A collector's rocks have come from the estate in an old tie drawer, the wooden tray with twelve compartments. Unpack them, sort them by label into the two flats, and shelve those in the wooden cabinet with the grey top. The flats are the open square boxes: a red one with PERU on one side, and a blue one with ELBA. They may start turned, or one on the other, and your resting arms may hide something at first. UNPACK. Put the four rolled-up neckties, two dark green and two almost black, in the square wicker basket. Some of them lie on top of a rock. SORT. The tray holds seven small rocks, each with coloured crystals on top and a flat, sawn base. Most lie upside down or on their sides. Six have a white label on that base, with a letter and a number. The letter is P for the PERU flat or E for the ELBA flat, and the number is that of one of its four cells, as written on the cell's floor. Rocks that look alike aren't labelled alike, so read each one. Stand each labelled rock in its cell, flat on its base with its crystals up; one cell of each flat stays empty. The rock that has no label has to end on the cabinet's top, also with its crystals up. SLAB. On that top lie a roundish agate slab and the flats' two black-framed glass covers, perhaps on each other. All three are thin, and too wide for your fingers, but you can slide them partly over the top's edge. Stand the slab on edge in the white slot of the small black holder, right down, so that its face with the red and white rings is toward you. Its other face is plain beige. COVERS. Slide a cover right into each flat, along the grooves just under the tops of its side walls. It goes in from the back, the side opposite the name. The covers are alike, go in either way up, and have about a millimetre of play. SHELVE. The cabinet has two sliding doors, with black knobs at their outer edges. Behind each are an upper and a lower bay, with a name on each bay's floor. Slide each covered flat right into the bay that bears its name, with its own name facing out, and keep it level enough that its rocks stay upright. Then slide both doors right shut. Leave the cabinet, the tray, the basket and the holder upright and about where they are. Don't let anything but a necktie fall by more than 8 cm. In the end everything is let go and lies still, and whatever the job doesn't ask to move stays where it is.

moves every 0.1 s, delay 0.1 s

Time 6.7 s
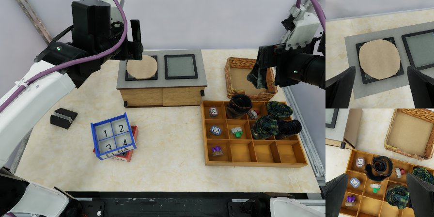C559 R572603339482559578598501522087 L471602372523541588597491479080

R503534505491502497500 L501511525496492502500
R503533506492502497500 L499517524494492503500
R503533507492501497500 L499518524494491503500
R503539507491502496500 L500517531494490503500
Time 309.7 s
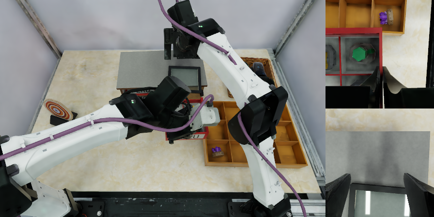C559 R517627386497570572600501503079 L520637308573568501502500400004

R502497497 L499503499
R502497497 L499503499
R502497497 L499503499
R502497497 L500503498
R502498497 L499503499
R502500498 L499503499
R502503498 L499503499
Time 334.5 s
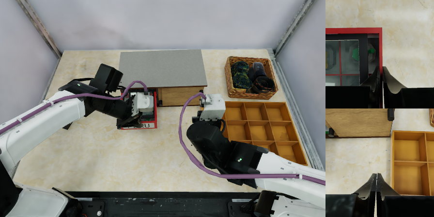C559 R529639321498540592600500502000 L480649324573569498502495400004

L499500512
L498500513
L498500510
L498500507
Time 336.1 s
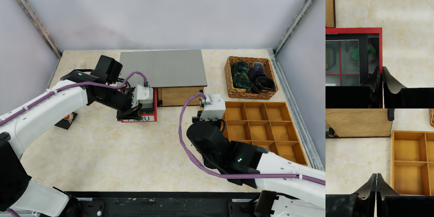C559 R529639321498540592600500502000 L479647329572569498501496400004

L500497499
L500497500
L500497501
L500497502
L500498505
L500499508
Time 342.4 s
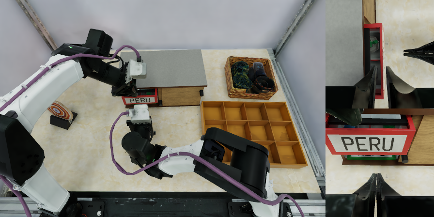C559 R478652337497506600600497504000 L475636350573568508501511401014

R492486505503500503500 L478500467487486501500
R493484508503500504500 L472507462485479501500
R492484516503500504500 L466513461483473502500
R491485523503499504500 L463514464484470502500
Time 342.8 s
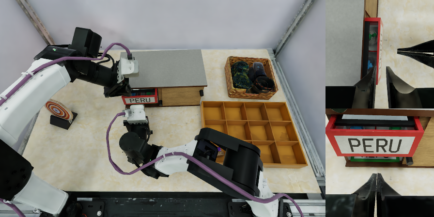C559 R477651337497506600600497504000 L468631345573566517513511401014

R491487530503499503500 L463513468484468503500
R494489535502499502500 L462515469484467502500
R494490537 L463517469484467502500
R493490536 L462519468484466502500
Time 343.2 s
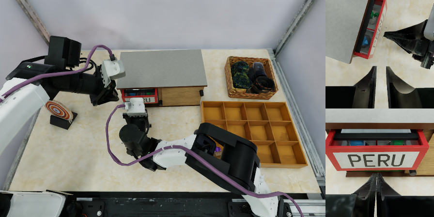C559 R477650346499504600600499501000 L458628340567566535538509408014

R493491534502498501500 L462520468484466502500
R496492533 L462520469484466502500
R500493532501500501500 L461522469483466501500
R503492530 L461523469483466501500
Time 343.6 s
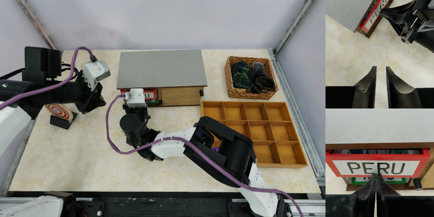C559 R476649353498504600600500502000 L448625335555566551562508422014

R503491528502501501500 L461524467483465500500
R504492526 L462525465483465500500
R504493524 L462526464483466500500
R504493522502501501500 L462527464482466500500
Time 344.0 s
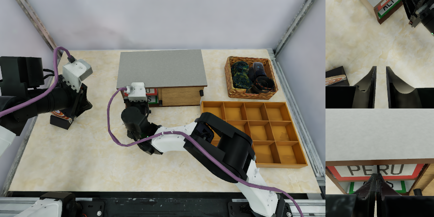C559 R476649357498503600600501502000 L437623330540566564581507442014

R504492519 L468529467482471499500
R503493516 L474531469482475499500
R504493515 L484533473482482499500
R504493515 L490533477483487499500
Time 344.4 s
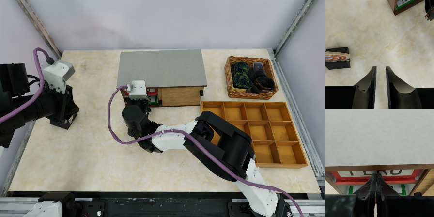C559 R477649358499503600600501501000 L429622326526567570592505460014

R504493515 L494533479484491498500
R504493515 L496532480485493499500
R503493508 L496531480485493499500
R503494501 L497531481485494499500
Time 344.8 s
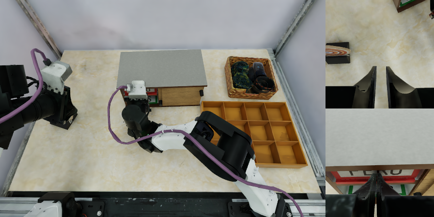C559 R477649358499503600600500501000 L428623326525568569593504462014

R502495493 L498527482487495499500
R501496487501500501500 L499518488491497499500
R500496482 L500509493495498499500
R499495479 L501502498
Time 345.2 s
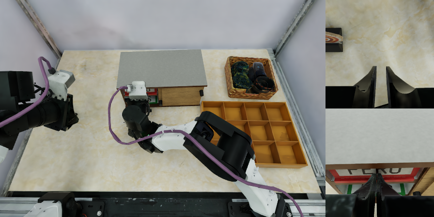C559 R478651357499504600600499501000 L427630321522576562594500467014

R496490479501500502500
R495485483502499503500
R495483485502499504500 L501499502
R497483486502499504500 L501498502
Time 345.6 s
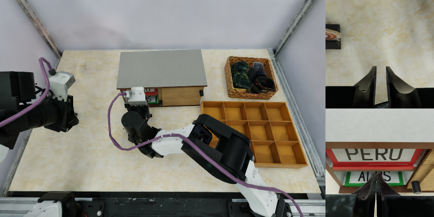C559 R477653354498505600600496502000 L427630321522576561595499468014

R497481485502499504500 L501498502
R496480484502499504500 L501498502
R495478484503499505500 L501498502
R496477488503499505500 L500498502
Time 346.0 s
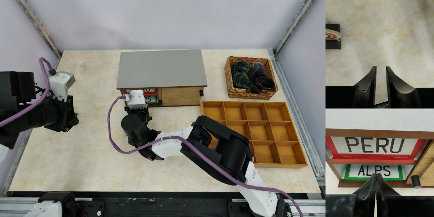C559 R477654351498506600600495503000 L427630321522576561595499468014

R498476491503500506500 L500498502
R498476493503500506500 L500498502
R498476493503500506500 L501498502
R498476493503500506500 L501498502
R498476493503500506500 L501498502
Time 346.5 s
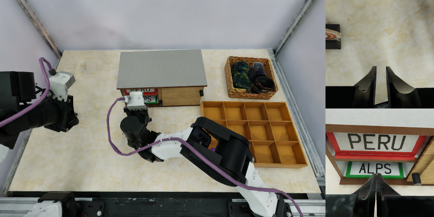C559 R477654350498506600600495503000 L427630321522576561595499468014

R498477494503500506500 L500498501
R498484496502500505500 L500498501
R499495498
R501504500
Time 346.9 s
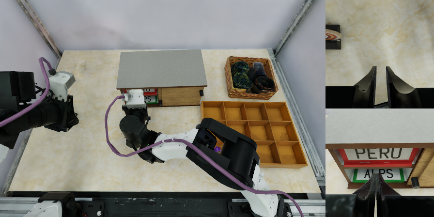C559 R476647349497503600600501503000 L427630321522576561595499468014

R501507500
R500507500
R500505501
R499505501
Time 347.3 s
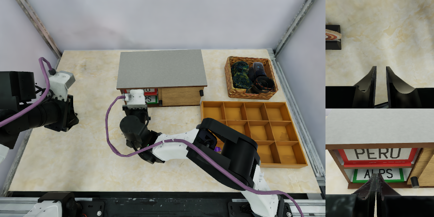C559 R476647349497503600600501502000 L427630321522576561595499468014

R499505501
R500505501
R500505501
R500505501
R505505498497500498500
R510506494493500498500
R522508487486499498540
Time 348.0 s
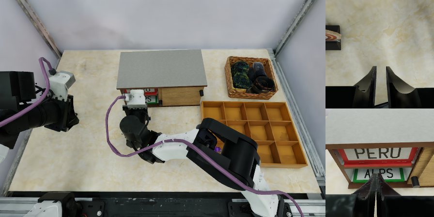C559 R476649348498505600600500502000 L427630321522576561594499467014

R532503482481499498540
R537495478477499501540
R539494477475500502515
R544505476472500500511 L499499502
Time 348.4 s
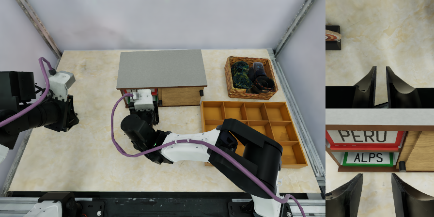C559 R484647342496522597600502504048 L427630321522576561594499467014

R548518473470500497505 L498498503501499501500
R550524470468499495500 L509503507503498501485
R550523468468499495500 L519507511505497500485
R544517470471499496500 L530514514506494500492
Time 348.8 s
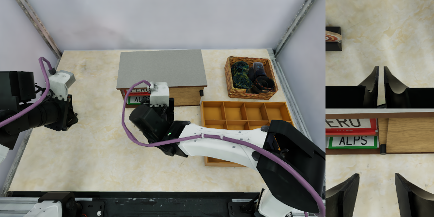C559 R497648336496547588600502503052 L430629322523574563594501465000

R539513472475499497500 L533523514505491499500
R534511474477499497500 L532527516505487498500
R526509479483499498500 L520521515505486498500
R527507480483500498500 L520520518506484498500
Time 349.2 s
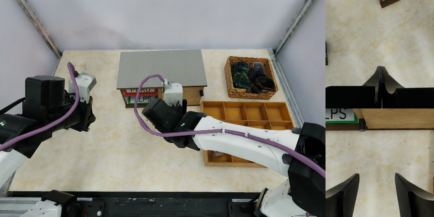C559 R506651330497565576600501503052 L444634324526570566593500463000

R527505480484500499500 L522520520507484498500
R530503479482500499500 L528523522508484499500
R525501483486500499500 L521521518506486499500
R525502482485500499500 L520519519508485499500
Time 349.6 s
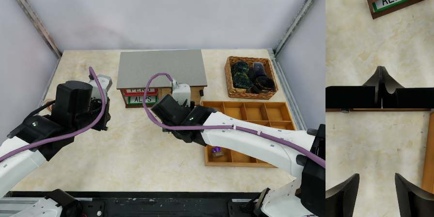C559 R513652326498575566600501502052 L454640328523566571595501468000

R525502481485499499500 L521517520510485498500
R529502480483499499500 L527521521510484499500
R525500483486499499500 L521519516508487499500
R525500481486499499500 L519517518509485499500
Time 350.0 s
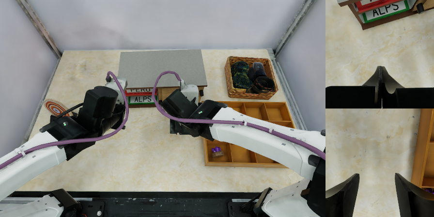C559 R519652323498584555600502501052 L465645333520561576596502474000

R525502479484497498500 L520515519510485498500
R528502478483497498500 L526519520511485498500
R525501481486497498500 L521517516509487498500
R524499480485497498500 L521512518510486497500
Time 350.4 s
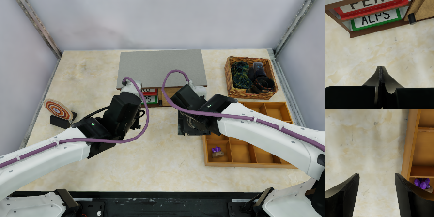C559 R525653319499590543600501499052 L474651336515557581598503479000

R525500478484496499500 L523507521512486496500
R529500477482496499500 L531509523513486497500
R524498481486497499500 L526505519511488497500
R523498479485496499500 L525501521513487496500
